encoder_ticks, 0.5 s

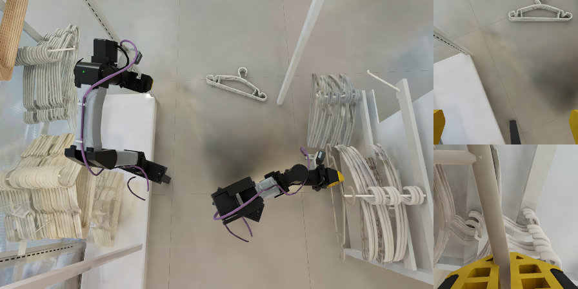R joints -45 77 18 58 26 -103, 203 -535 624, 33 -94 -2, 22 6 97, 3. L joints 12 78 97 -82 7 11, 281 271 732, 47 -2 -88, -1 -100 2, 93. Camera -46 -226 1543, 23 15 -96, 35 -93 -6
1535,2921,2252,2704,2341,877,3,2186,2936,3155,1113,2126,2175,93

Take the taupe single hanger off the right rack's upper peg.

1635,2668,2211,2495,2434,886,0,2186,2936,3155,1113,2126,2175,93
